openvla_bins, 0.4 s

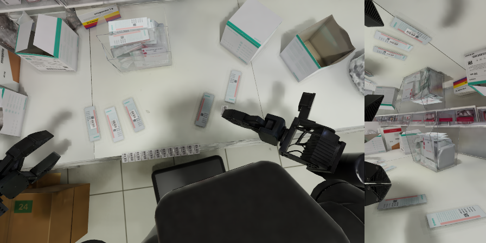R 139 -22 607, -75 -33 57, 43 42 80, 0. L -338 53 542, 46 -59 66, 30 -60 -74, 103. Camera 695, 0 -19 -98

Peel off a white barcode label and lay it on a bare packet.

160 69 172 124 137 135 0 128 128 128 128 128 128 255
